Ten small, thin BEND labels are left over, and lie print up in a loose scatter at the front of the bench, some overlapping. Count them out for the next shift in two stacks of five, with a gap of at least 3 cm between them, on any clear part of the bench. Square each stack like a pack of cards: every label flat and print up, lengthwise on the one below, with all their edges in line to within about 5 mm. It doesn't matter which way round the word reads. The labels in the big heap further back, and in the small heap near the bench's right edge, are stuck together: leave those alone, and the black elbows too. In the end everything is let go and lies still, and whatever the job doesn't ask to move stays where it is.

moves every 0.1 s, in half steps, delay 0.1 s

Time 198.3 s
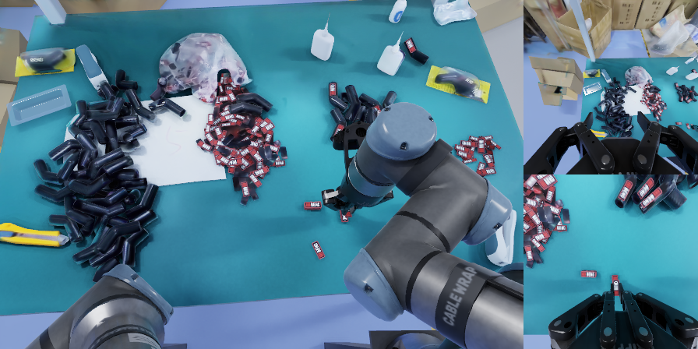C567 R547681309500600500599500510013 L408588327502588548600497503088

R501536498
R501532498
R501526498
R501518498500500500510
R501512498500500500510
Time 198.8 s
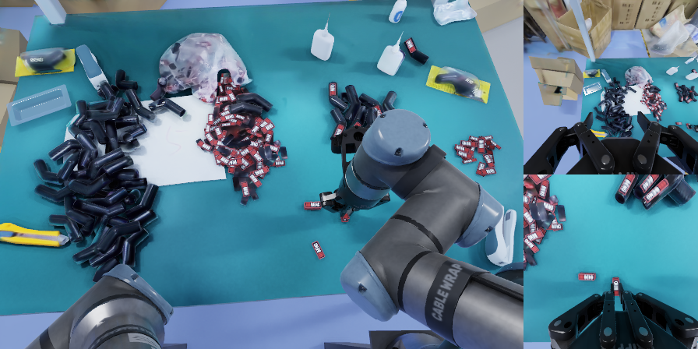C567 R546685309500600500600500509013 L408588327502588548600497503088

R501508498500500500510
R501506498500500500510
R501504498500500500505
hold
hold
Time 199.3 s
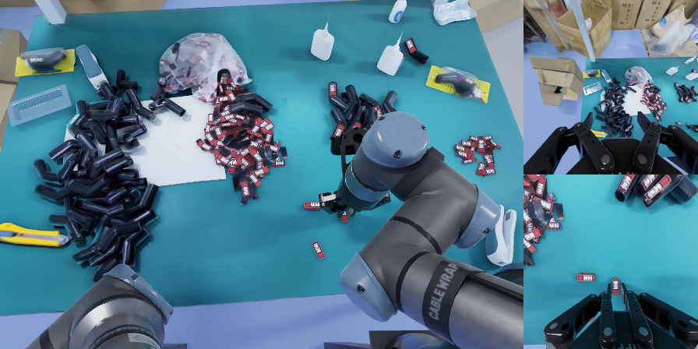C567 R546686309500600500600500509023 L408588327502588548600497503088

R500494500
R500488500
R490478487500494500500
R480470476500488500500
R451472437500470500500
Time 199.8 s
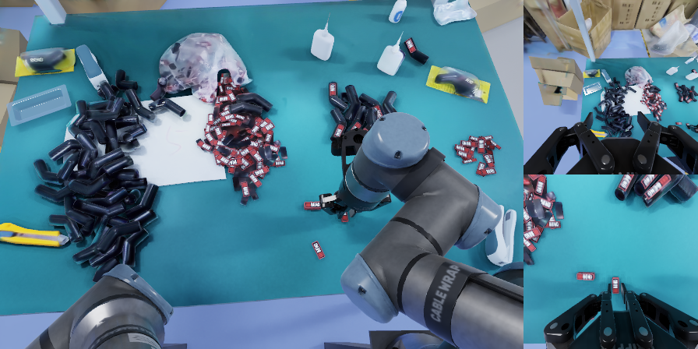C567 R546685308500600500600500510023 L408588327502588548600497503088

R424478402500452500500
R416490388500446500500
R415498383500444500500
R438502412500458500500
R460502441500472500500
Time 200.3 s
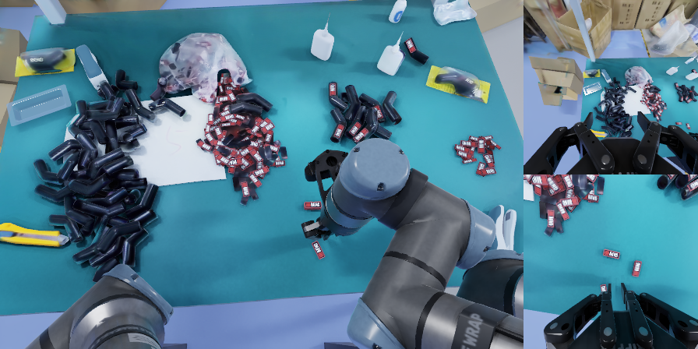C567 R536683295500600500595500531023 L408588327502588548600497503088

R478502469500486500500
R489500484500494500500
R494500493
hold
hold
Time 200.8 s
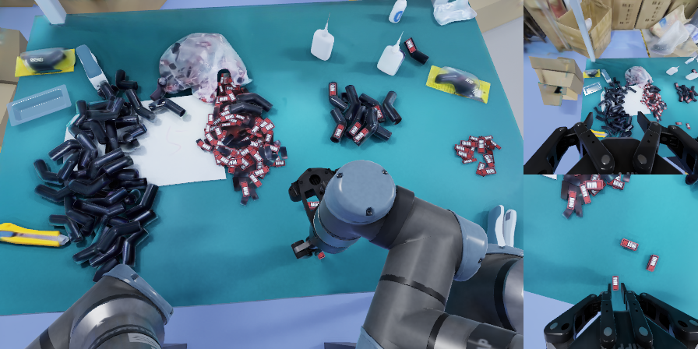C567 R532683290500600500592500540023 L408588327502588548600497503088

hold
R503498503
R503498503
hold
hold
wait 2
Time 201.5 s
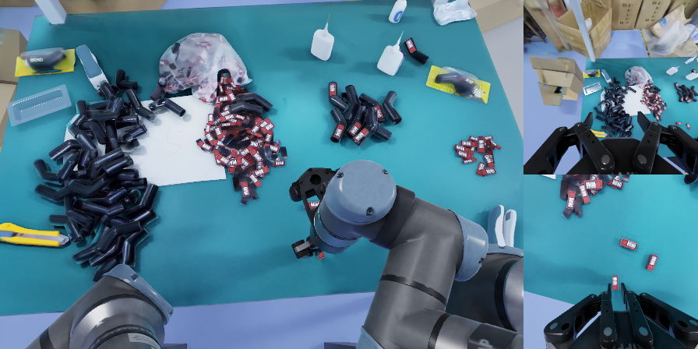C567 R532683290500600500592500539023 L408588327502588548600497503088

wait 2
R498510499
R498518499
R498526499
R501532498
R501530498
R501528498
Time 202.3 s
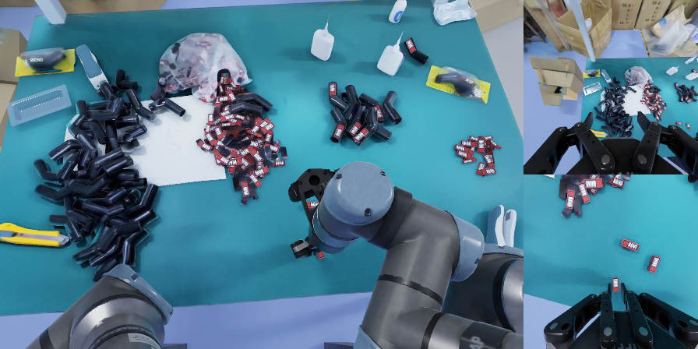C567 R532685290500600500592500539023 L408588327502588548600497503088

R501522498
R501516498
R503512499
R503508497
R503506497
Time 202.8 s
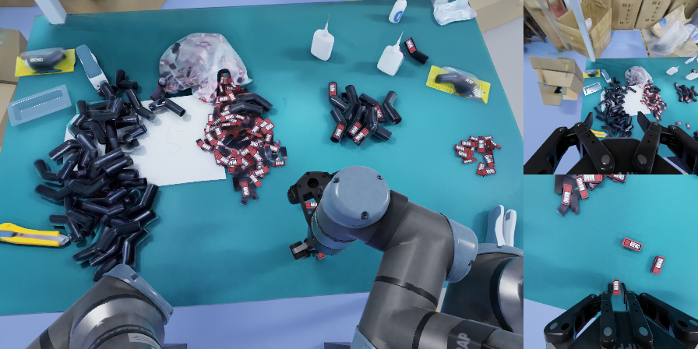C567 R532688290500600500592500539023 L408588327502588548600497503088

R503504499
hold
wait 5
R500498500
R500498500500500500490
R498498499500498500490
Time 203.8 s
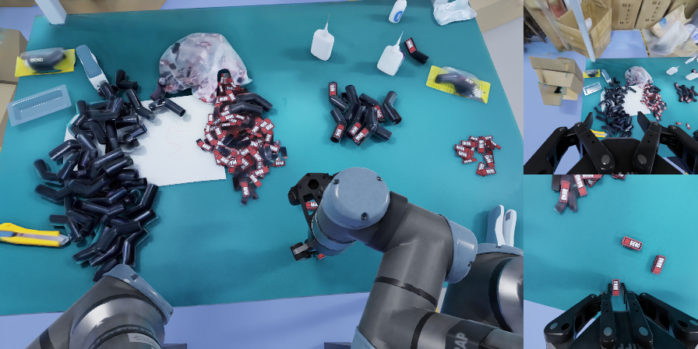C567 R532688290500600500592500539023 L408588327502588548600497503088

R498498499500498500490
hold
R498488499500498500494
R498476499
R510462513500506500500
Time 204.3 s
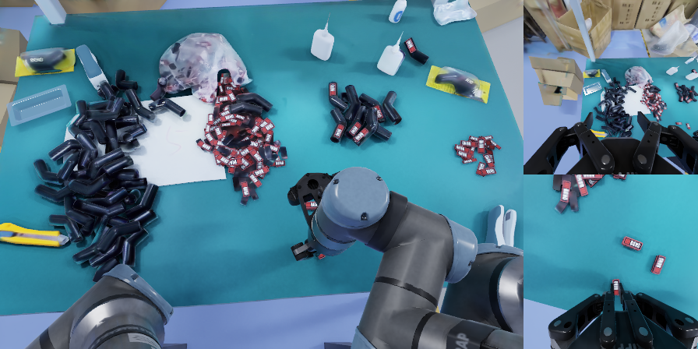C567 R532688290500600500592500540013 L408588327502588548600497503088

R519450526500512500500
R550452565500532500500
R577458600500548500500
R586472613500554500500
R590484615500554500500
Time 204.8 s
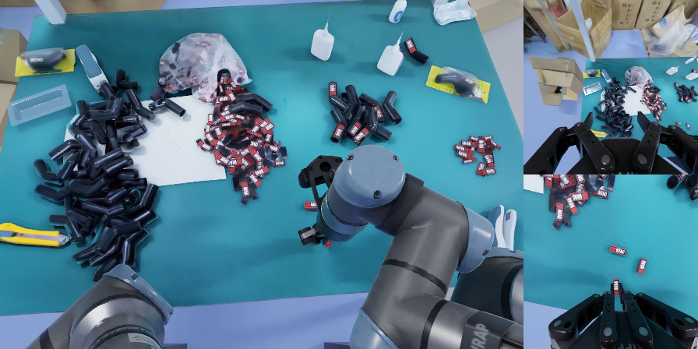C567 R537681296500600500595500530013 L408588327502588548600497503088

R570494586500540500500
R547498557500528500500
R527500533500516500500
R514502517500508500500
R508502508
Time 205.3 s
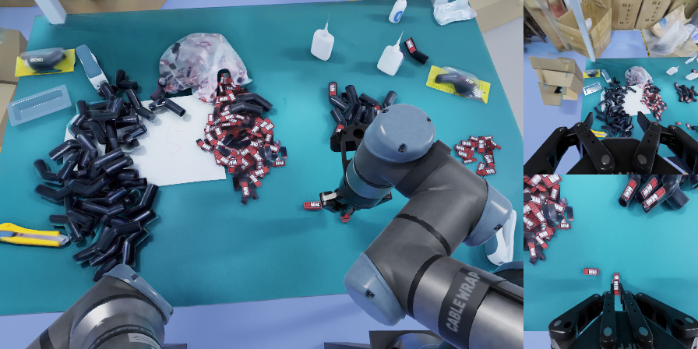C567 R546680308500600500599500511013 L408588327502588548600497503088

R503502503
hold
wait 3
R500510500
R500520500
R501528498
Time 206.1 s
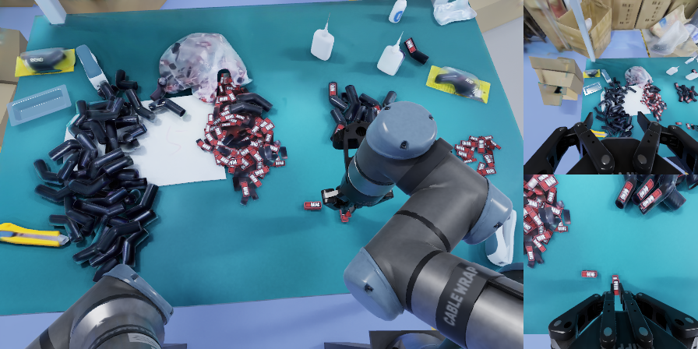C567 R546680309500600500599500510013 L408588327502588548600497503088

R502534496500502500500
R502530496
R501524498
R501518498500502500510
R501512498500500500510
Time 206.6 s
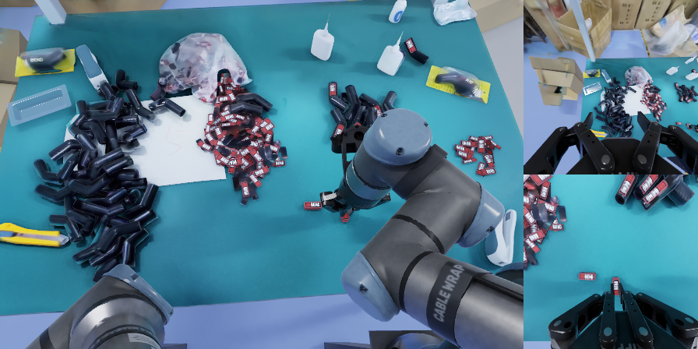C567 R546684309500600500600500509013 L408588327502588548600497503088

R501508498500500500510
R501504498500500500510
R501502498500500500506
hold
hold
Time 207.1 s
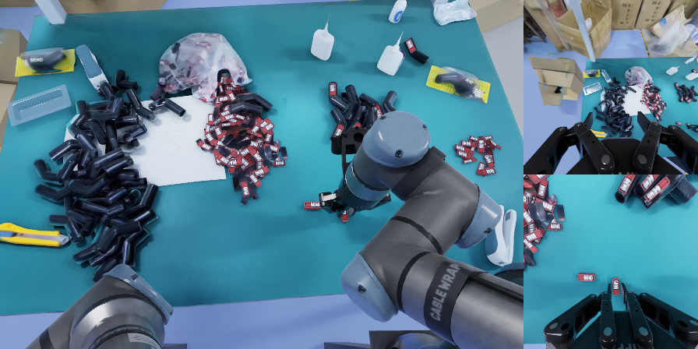C567 R546685309500600500600500509023 L408588327502588548600497503088

R501466498
R501430498
R500382496
R498342495
R498352484
R500372474
R502412470
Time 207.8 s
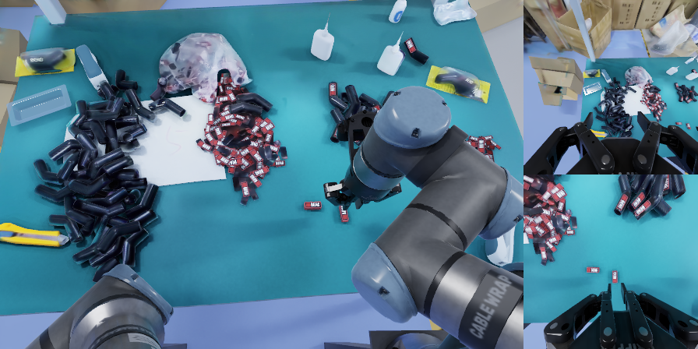C567 R546669308500600500600500509023 L408588327502588548600497503088

R503444468
R501468477
R500482485
R499490493
R499494497
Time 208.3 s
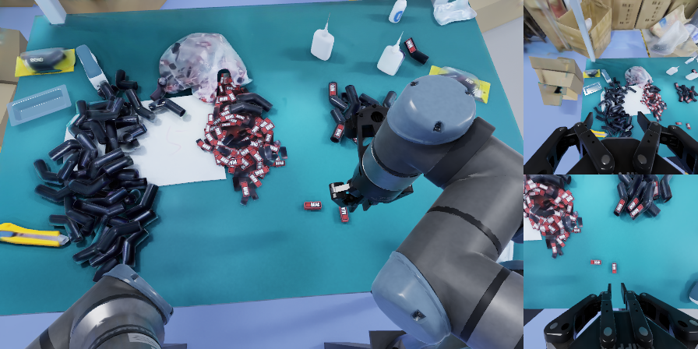C567 R547661304500600500600500509023 L408588327502588548600497503088

hold
hold
hold
hold
hold
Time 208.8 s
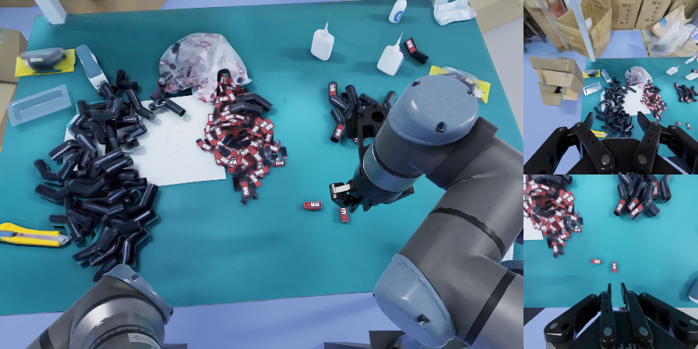C567 R546660304500600500600500509023 L408588327502588548600497503088

hold
hold
hold
hold
hold
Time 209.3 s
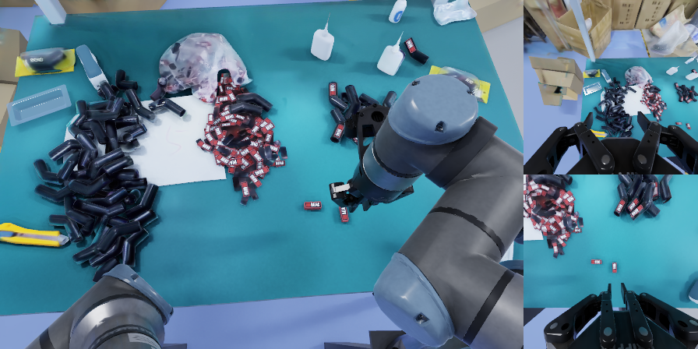C567 R546660304500600500600500509023 L408588327502588548600497503088

hold
hold
hold
hold
hold
